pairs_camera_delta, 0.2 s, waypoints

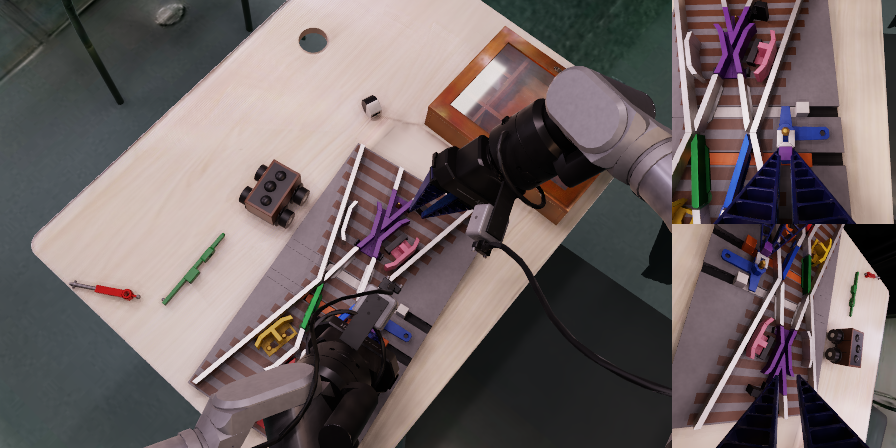R 116 -18 983, -60 45 66, -79 -43 -43, 20. L 50 147 987, 35 -24 91, 84 52 -18, 11. Camera 1024, 0 -34 -94

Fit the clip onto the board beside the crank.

R: position x=+0 y=+0 z=+0 rotation rx=+0.0 ry=+0.1 rz=+0.0 | L: position x=+1 y=-2 z=+0 rotation rx=+0.0 ry=+0.1 rz=-0.1 grip=-11
